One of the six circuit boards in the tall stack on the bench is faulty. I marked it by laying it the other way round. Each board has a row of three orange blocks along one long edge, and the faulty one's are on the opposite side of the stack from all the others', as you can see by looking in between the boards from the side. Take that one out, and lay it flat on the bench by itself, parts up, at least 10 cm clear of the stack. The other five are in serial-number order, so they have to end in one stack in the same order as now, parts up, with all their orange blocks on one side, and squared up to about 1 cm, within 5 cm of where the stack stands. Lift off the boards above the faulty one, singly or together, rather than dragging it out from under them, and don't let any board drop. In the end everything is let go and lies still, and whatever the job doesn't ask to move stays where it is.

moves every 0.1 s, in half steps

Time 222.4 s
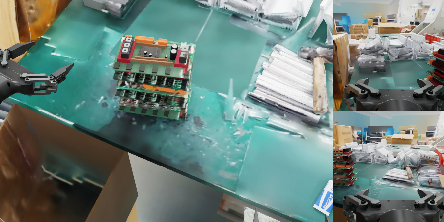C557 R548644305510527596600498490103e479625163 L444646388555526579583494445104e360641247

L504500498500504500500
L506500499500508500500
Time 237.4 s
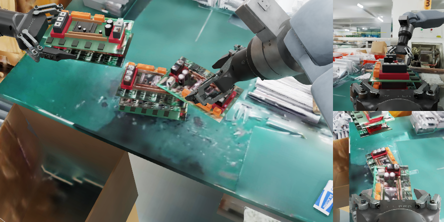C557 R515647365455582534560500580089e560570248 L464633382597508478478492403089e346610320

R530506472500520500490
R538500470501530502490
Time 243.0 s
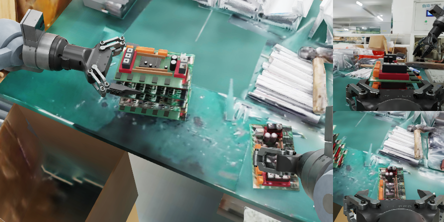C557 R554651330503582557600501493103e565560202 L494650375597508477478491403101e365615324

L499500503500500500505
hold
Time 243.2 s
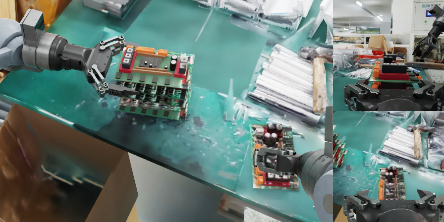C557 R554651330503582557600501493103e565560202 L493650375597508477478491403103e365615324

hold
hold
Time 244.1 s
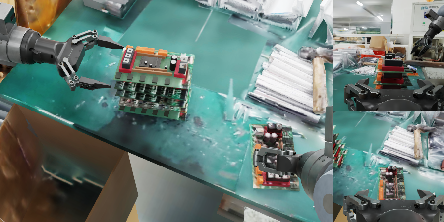C557 R554651330503582557600501493103e565560202 L478649379597508477478491403103e357613323

L453478510
L449462512
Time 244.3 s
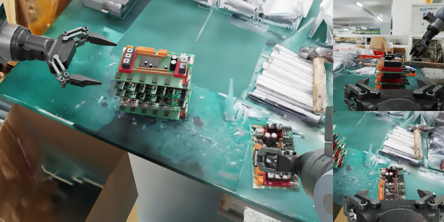C557 R554651330503582557600501493103e565560202 L473646380597508477478491403103e354612323

L460468511
L477480504
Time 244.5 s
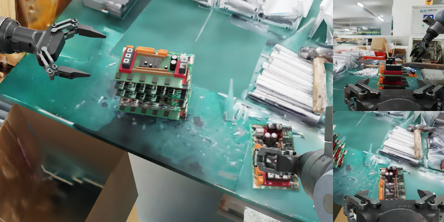C557 R554651330503582557600501493103e565560202 L470643381597508478478492403103e351610323

L492492498
L494498501
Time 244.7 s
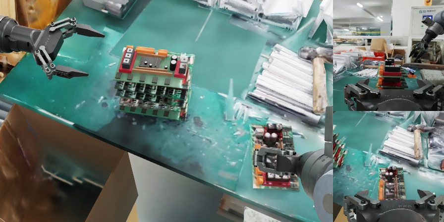C557 R554651330503582557600501493103e565560202 L469643381597507477478492403103e351610323

hold
hold
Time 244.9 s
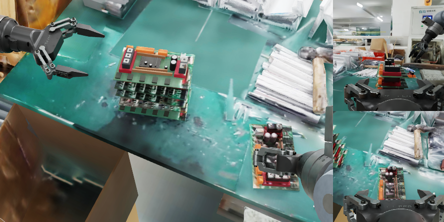C557 R554651330503582557600501493103e565560202 L469643380597507477478492403103e351610323

hold
hold
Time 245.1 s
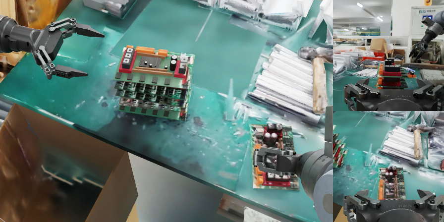C557 R554651330503582557600501493103e565560202 L469643381597508477478492403103e350610323

hold
hold
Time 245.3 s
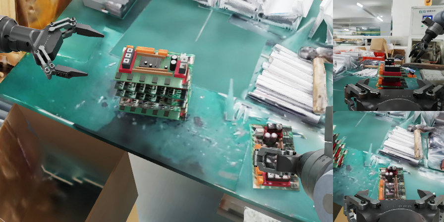C557 R554651330503582557600501493103e565560202 L469643381597508477478492403103e350610323

hold
hold
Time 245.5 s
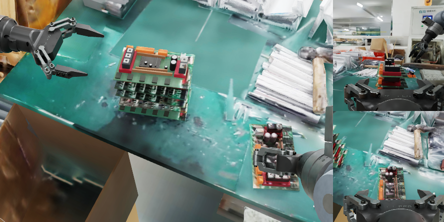C557 R554651330503582557600501493103e565560202 L469643381597508477478492403103e350610323

hold
hold
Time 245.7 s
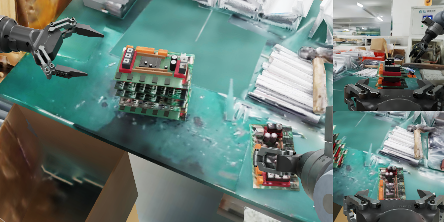C557 R554651330503582557600501493103e565560202 L469643381597508477478491403103e350610323

hold
hold
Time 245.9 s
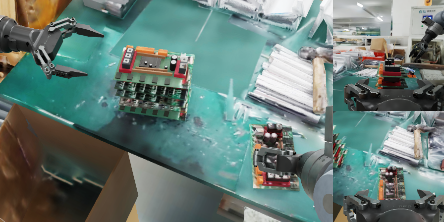C557 R554651330503582557600501493103e565560202 L469643381597508477478491403103e350610323

done
